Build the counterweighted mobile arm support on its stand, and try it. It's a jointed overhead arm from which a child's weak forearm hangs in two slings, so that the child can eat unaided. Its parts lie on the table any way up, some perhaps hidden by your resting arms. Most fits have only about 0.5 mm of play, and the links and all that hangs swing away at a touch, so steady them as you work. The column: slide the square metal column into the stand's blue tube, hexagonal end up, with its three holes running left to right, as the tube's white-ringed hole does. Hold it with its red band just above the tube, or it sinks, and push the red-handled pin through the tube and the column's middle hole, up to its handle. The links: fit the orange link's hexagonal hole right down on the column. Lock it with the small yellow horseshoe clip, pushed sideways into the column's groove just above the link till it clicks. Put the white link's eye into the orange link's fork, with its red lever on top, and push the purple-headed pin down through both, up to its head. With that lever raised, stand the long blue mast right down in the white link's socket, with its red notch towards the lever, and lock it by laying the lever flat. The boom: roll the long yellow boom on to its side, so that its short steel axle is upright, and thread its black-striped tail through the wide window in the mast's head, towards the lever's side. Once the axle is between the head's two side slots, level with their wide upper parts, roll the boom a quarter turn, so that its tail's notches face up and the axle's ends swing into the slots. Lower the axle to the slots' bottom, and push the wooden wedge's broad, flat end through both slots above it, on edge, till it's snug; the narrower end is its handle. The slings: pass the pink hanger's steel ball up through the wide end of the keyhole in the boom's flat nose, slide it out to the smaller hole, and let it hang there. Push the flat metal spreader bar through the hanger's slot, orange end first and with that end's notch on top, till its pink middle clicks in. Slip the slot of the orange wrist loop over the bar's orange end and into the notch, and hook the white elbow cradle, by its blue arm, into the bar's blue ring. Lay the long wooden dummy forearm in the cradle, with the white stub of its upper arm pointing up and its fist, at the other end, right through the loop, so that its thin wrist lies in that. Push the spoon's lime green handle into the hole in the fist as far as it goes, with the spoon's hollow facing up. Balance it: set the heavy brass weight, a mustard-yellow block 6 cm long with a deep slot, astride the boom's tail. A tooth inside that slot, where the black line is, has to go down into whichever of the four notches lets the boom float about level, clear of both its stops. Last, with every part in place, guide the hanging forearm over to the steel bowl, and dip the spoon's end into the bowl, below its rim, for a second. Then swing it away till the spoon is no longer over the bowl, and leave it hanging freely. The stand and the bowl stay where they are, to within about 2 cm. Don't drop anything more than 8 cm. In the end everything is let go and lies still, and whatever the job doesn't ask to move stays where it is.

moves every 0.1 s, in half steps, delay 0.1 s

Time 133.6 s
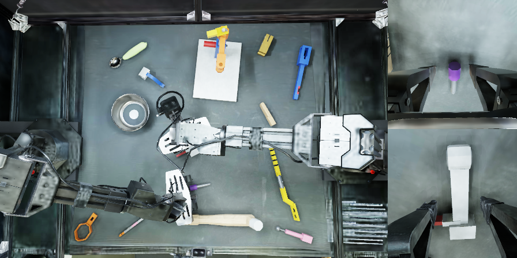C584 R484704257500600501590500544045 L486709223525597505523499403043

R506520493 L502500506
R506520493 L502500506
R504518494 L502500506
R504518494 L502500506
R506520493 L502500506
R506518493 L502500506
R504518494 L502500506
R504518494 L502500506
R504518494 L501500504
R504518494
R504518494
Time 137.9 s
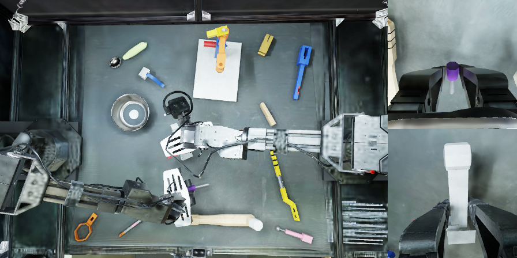C584 R480695254469595500589529536018 L485701224522597506524500403015

R485442506496514551490 L509484496
R488438509496514551490 L509484496
R496434512498514550490 L509484496
R502432516498516550490 L507484497
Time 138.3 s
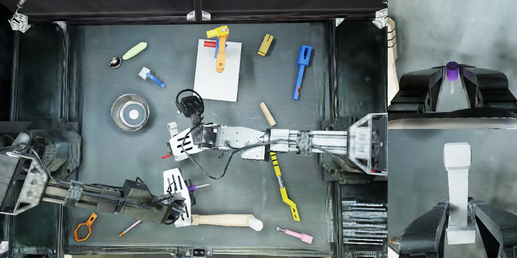C584 R478689254444583501580553528018 L486701224523597506524500403015

R508428520498516550490 L504492499
R515428522500516549490 L502496499
R523428525502516549490 L505492502497494499490
R529426529502518549490 L507486506492490497490
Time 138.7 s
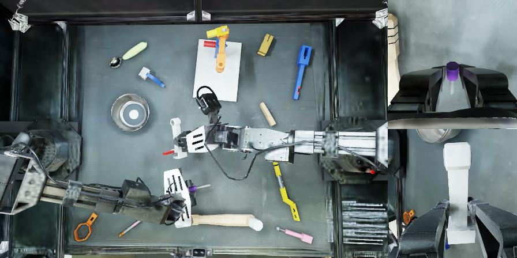C584 R480679256424565506564574520018 L486700224524597505524499403015

R536430542503520546490 L511474513485480495490
R542434546503520546490 L516464519480470493490
R540450564506518543490 L517460521477466492490
R539466581509516539490 L519458520477466490490
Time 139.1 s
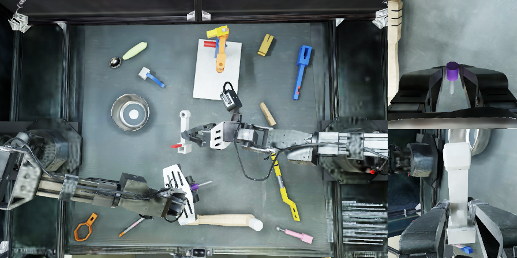C584 R485670260411543514544588514018 L488696226527596500535490407015

R529478574509512529490 L517466515482474492490
R534488570505506528490 L515464516480474493490
R542498567501500530490 L518458519477468492490
R532504554502500521490 L514468514483476494490
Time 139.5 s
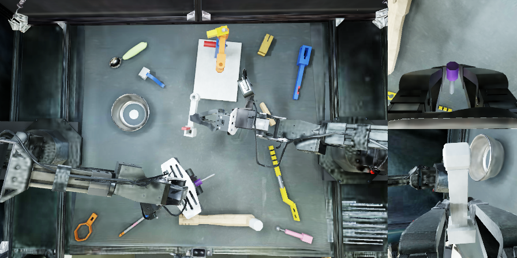C584 R491666271405524520527595513018 L490690229531595493550477416015

R539510538497494519490 L516462518482474492490
R549514521491486521490 L516458519477470492490
R559514518485482523490 L519446527474464489490
R560512515482480520490 L521442532471462488490
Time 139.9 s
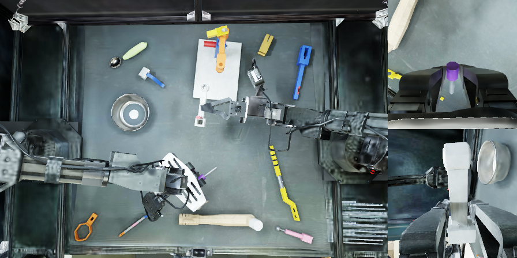C584 R498667277402512514513599508018 L493683232537592488562466429015

R545510510486484514490 L521440531471464488490
R533508513490490508490 L521438531471464486490
R520508512496496501490 L519436531469464487490
R511506513 L518436534469464487490
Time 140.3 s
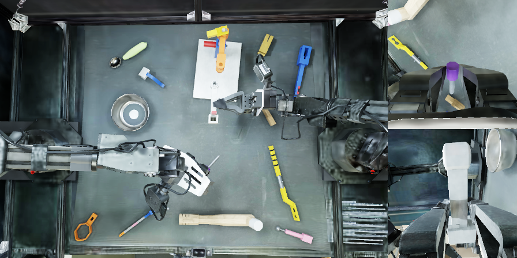C584 R505667279400504504504600500018 L496673238547586482572451451015

R508508510 L516434535469464487490
R506506509 L517432536469464487490
R506506510 L515430537468464485490
R506504510 L513428538468466485490
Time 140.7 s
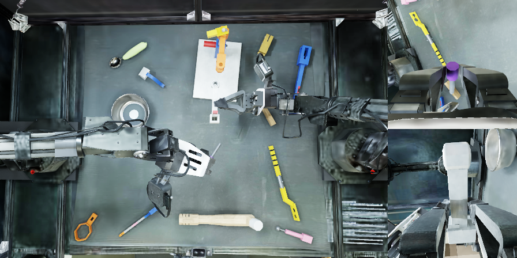C584 R505667279400504503504600500018 L498662244558579478575438476015

R506506510 L512426541468466485490
R506506510 L510426541466466485490
R506506510 L511430543466466485490
R506506510 L509436544464466486490
